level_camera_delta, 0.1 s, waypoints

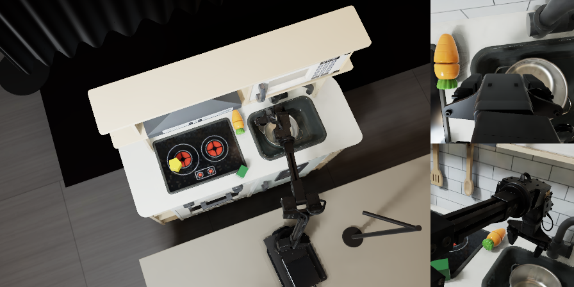R 169 1303 433, -13 95 28, 97 7 24, 51. Camera 1425, 0 97 26, 100 0 0

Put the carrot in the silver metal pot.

R454491499493499494501
